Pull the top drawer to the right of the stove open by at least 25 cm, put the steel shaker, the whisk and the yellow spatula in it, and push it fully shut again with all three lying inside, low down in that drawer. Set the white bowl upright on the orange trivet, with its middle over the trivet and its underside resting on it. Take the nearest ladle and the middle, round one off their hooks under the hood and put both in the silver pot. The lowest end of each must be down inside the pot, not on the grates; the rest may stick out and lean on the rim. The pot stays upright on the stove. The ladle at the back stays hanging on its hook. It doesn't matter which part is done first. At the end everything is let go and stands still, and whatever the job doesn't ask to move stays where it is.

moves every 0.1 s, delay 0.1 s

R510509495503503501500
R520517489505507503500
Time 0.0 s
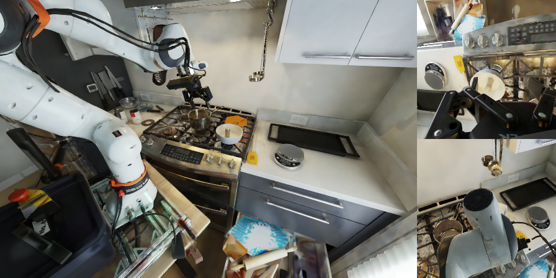C536 R490582423528596501416524549088e396494333

R530525484508510504495
R535531481509512505495
R536533481510513505493
R535533482511513505500
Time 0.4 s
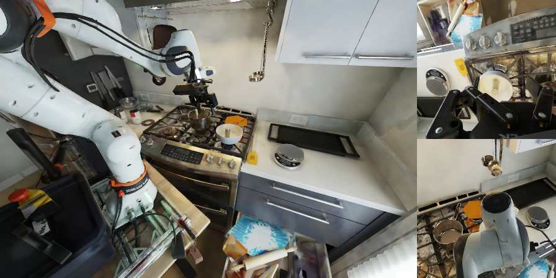C536 R497588418525597505420518557082e399492335

R535532482511512505495
R535531482511511505500
R536531481510511505495
R537531481510511505500
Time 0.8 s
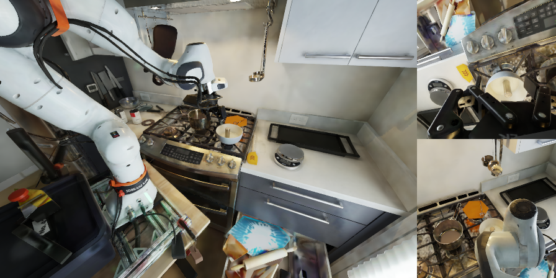C536 R507597413521597512428507569076e406490339

R537531481510511505495
R538531482510511505500
R539531482510511505495
R540530484509511504500
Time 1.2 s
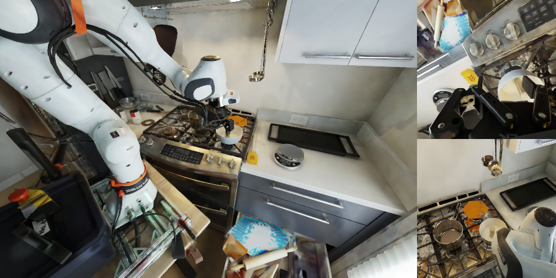C536 R517606406518597519437496578071e415489343

R541529486509511504495
R541530487509510504500
R542530487509510504495
R544530485508510503500
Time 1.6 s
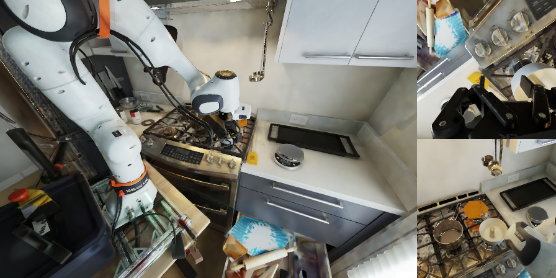C536 R526615401515595528448484584066e426489349

R545530484508511503495
R546531484507511503500
R545531484508510504495
R544532485508509504500
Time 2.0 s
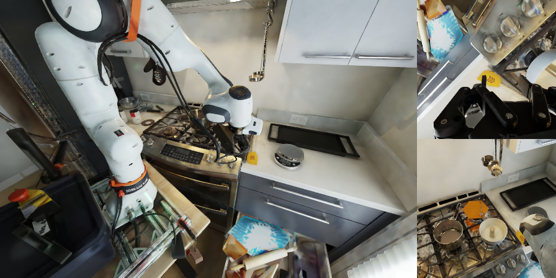C536 R537624395515593535460474588060e438491359

R544531484509509504495
R545531483509510504500
R545531482509510505495
R545531483510510505500
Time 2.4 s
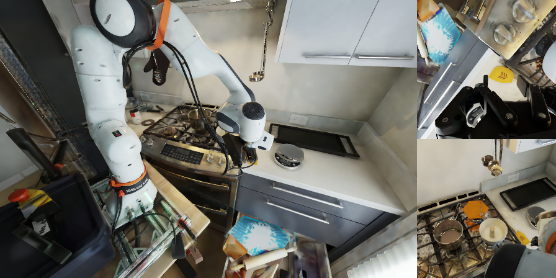C536 R547632390516590540472465589055e450497369

R545532484510510504495
R545532485511510504500
R544533485511510504495
R544532485511510504500
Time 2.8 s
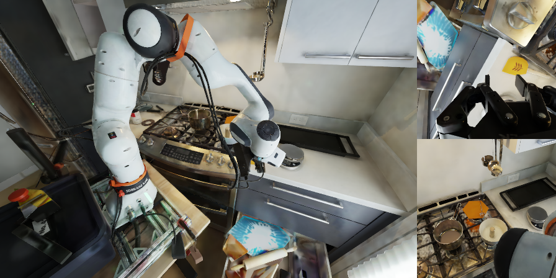C536 R558641384516587546485456588049e462505374

R545532485511510504495
R545531485511511504500
R545531485512511504494
R545531485512512504500
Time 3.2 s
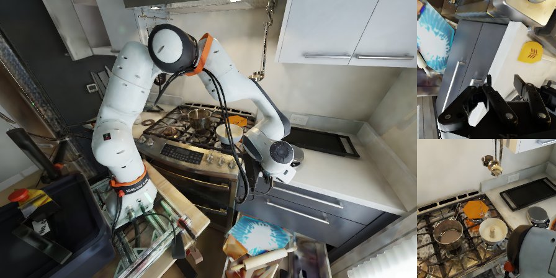C536 R568650379518584552497448585044e475516373

R545531485512513505494
R545530485512513505500
R545529486512512505500
R543527488512512504500
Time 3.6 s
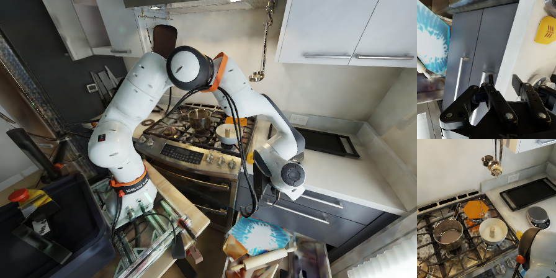C536 R579659373521579557509440580038e485527370

R535521491510509503500
R531517493509508503494
R527513495508507502494
R525510497508506502500
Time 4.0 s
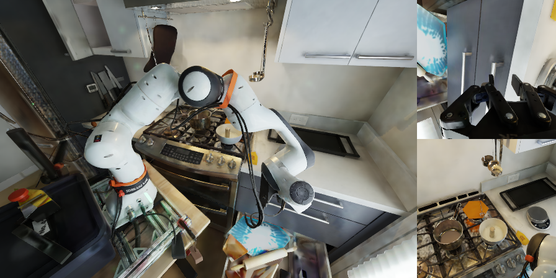C536 R587667369523576561519436574035e491537366

R522508497507506501500
R519506498507505501500
R516504498506504501500
R515502499506504501500
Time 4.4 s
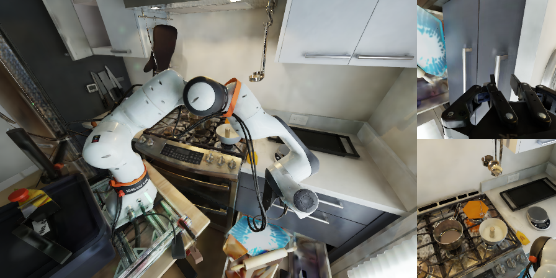C536 R591670367525575562523433571032e494543363

R514501499506504501500
R514501499506504501500
R513501499506503501500
R511500500505503500500
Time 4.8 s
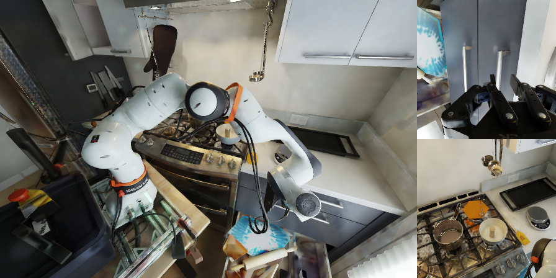C536 R594672366525574563526432569032e495545362

R509499500505502500500
R507497502504502500500
R506496502504501500500
R505495502504501500500
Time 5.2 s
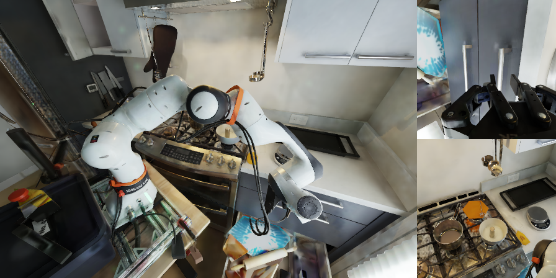C536 R595673366526573563527432568032e496547361

R505495502504501500500
R504496502504501500500
R504496502504501500500
R504496502504501500500
R504496502504501500500
R504496501504501500500
R504496500503501500500
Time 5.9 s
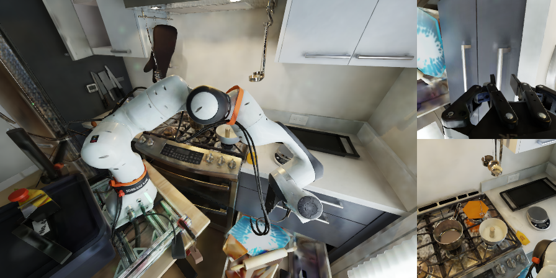C536 R595672366526572564527431567032e496547361

R503498500
R502498501
R501499502
R501499502
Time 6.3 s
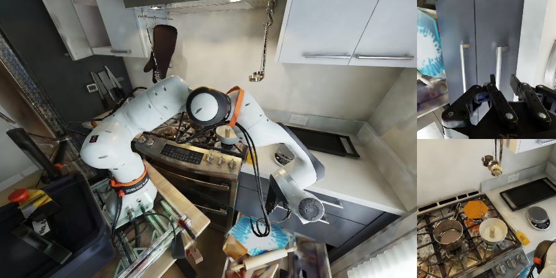C536 R596672366526572565527430566032e496548360

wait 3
R505510509
R508519516
R507520516
R508524516
R509522513
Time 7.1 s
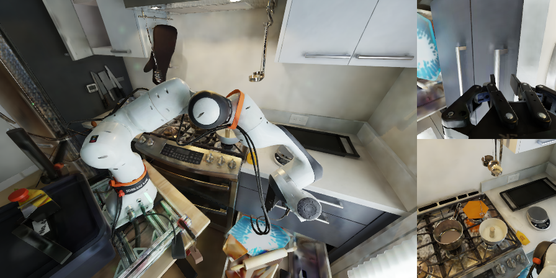C536 R597675371525570567527429565032e497551360

R511520511
R511517509498502499500
R510515507497502499500
R508511504497502499500
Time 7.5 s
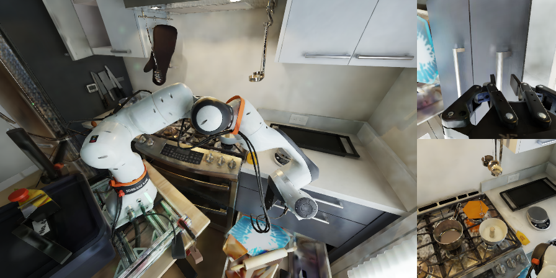C536 R598680375525569567527428564032e498556361

R507510503497501499500
R506509503497501499500
R506510503497501499500
R505510503497501499500
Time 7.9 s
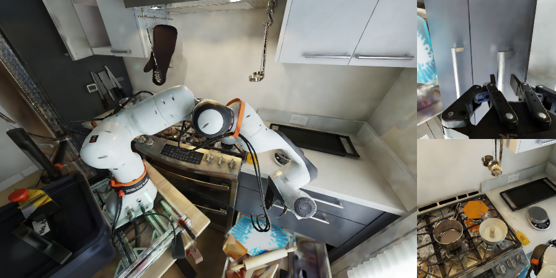C536 R599682377525569567527428564032e498558361

R505509502497501499500
R504507500497501499500
R503504498497501499500
R502501497497502500500
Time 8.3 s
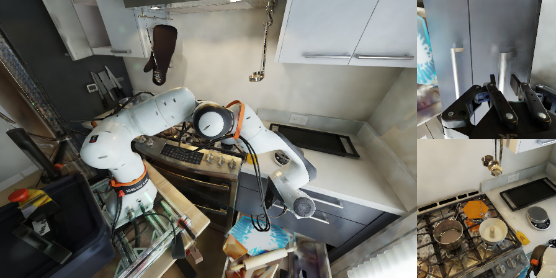C536 R600684378525569568526428564032e498560361

R502501496497502500468
R502501497497501499468
R502501497497501499470
R502501497497501499479
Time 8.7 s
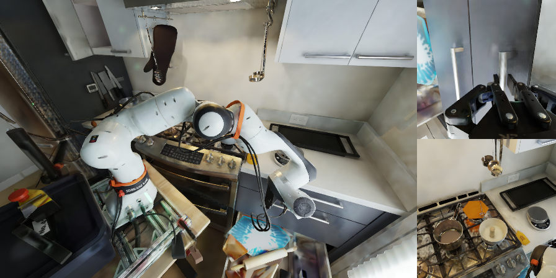C536 R600684377526569567527428564017e498560361

R502499498497501499486
R502500498497501499486
R502500498497501499486
R502500498
R502500498
R502500498
R502500498
R502500498
R502500498
R502500498
R502500498
R502500498
R502500498
R502500498
R502500498
R497500485
R491500472
R486500458
R480500445
R476500434497501499490
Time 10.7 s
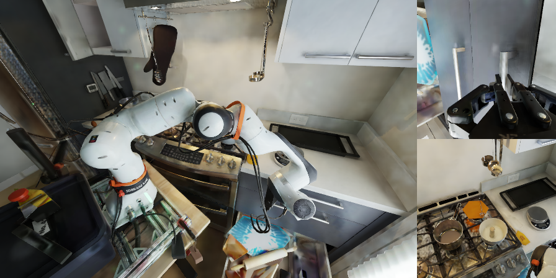C536 R599684375526569568527427563014e499560360

R473500428496501499490
R472500425495501500490
R472500426494501500490
R473500429493501500490
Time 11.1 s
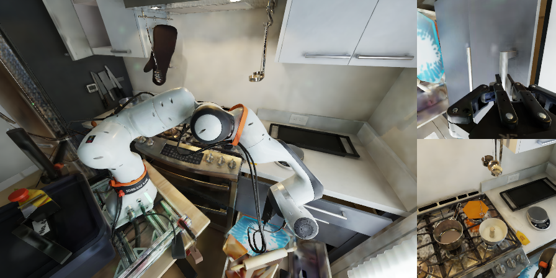C536 R594684362526567570527426561014e499558353

R475500432493501500490
R475500434493501500490
R476500435493501500490
R476500435493501500490
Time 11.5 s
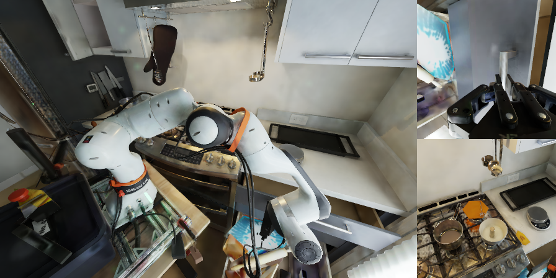C536 R587684347526567570527426561014e498556346

R476500435493501500490
R476500435493501500490
R475500435493501500490
R475500435494501500490
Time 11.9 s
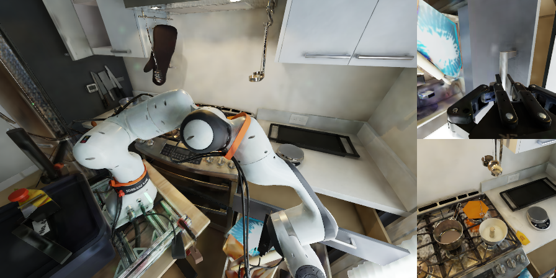C536 R582684333526567569527426561014e497556339

R475501435494500500490
R476501435494500500490
R476501437494500500490
R482501452495499500490
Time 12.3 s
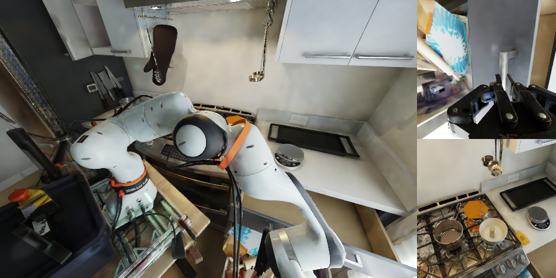C536 R576684318528568568527426562014e496555332

R484501457495499501490
R486501463496498501490
R488501467496498501490
R490501472496498501490
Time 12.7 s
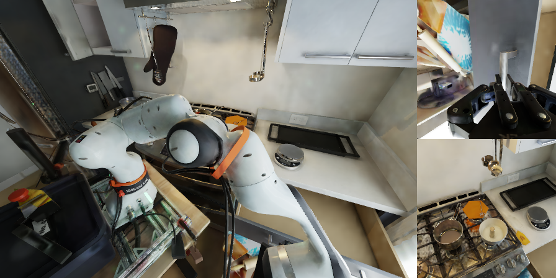C536 R571684308529568567528427562014e495556327

R490501473496498501490
R491501474496498501490
R491501475496498501490
R491501475496498501490
